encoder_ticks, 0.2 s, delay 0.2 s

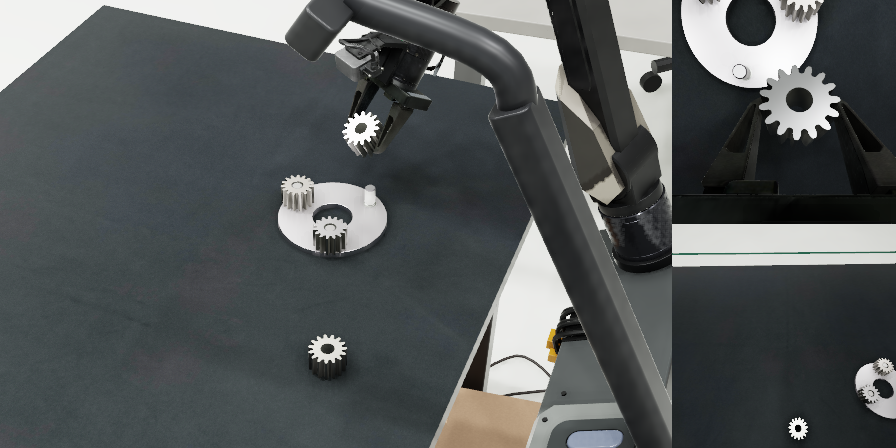R joints -22 81 -49 20 39 -73, 307 -5 76, 31 41 -86, 85 -53 5, 50. Camera -55 1006 841, 28 -71 -65, -93 -37 0
1801,2974,1485,2274,2490,1212,50

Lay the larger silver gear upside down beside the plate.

1901,3059,1284,2483,2166,1252,9
